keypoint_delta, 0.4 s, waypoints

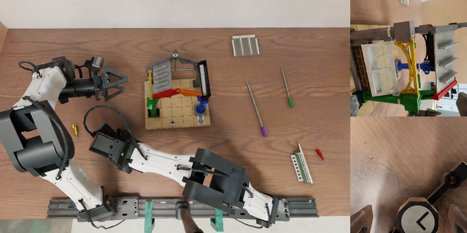R -208 764 152, -38 87 32, 66 1 75, 69. L -173 622 331, 93 29 24, 31 -95 -7, 90. Camera 784, 0 94 33, 100 0 0

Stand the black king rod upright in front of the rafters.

R501499503501500502502498501 L500500500499504500501496500
